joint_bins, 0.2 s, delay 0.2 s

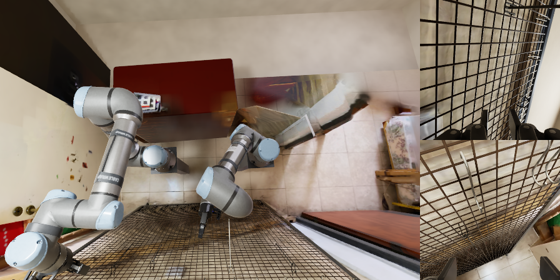R joints -96 -69 -92 -83 82 15, 405 -518 1595, 41 -19 -89, -40 -92 1, 88. L joints -127 -139 -134 -41 -105 107, 401 -81 1276, 69 -20 70, -68 15 72, 27. Camera 151 -21 2401, -20 1 -98, 6 100 0

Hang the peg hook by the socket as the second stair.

128 128 128 128 128 128 255 122 128 134 122 120 152 77
